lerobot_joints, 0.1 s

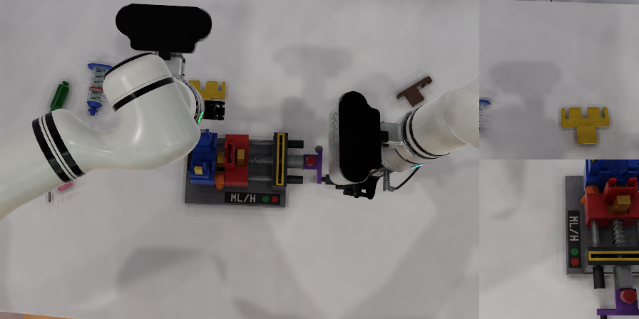R joints 52 87 -130 -68 -99 -70 126, 358 -131 83, 0 26 -96, 100 0 0, 26. L joints -63 -102 124 74 134 81 120, 430 83 122, 30 -3 -95, -2 -100 2, 45. Camera 158 9 917, 25 1 -97, 4 -100 0
{"right_j1.pos": 52.1, "right_j2.pos": 87.5, "right_j3.pos": -129.5, "right_j4.pos": -67.8, "right_j5.pos": -99.3, "right_j6.pos": -70.2, "right_j7.pos": 125.8, "right_grip.pos": 40, "left_j1.pos": -63.4, "left_j2.pos": -101.7, "left_j3.pos": 124.1, "left_j4.pos": 73.8, "left_j5.pos": 134.4, "left_j6.pos": 80.7, "left_j7.pos": 120.5, "left_grip.pos": 71}

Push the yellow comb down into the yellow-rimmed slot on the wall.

{"right_j1.pos": 52.1, "right_j2.pos": 87.5, "right_j3.pos": -129.5, "right_j4.pos": -67.8, "right_j5.pos": -99.3, "right_j6.pos": -70.2, "right_j7.pos": 125.8, "right_grip.pos": 41, "left_j1.pos": -64.9, "left_j2.pos": -104.2, "left_j3.pos": 124.8, "left_j4.pos": 67.7, "left_j5.pos": 135.7, "left_j6.pos": 78.4, "left_j7.pos": 121.1, "left_grip.pos": 73}
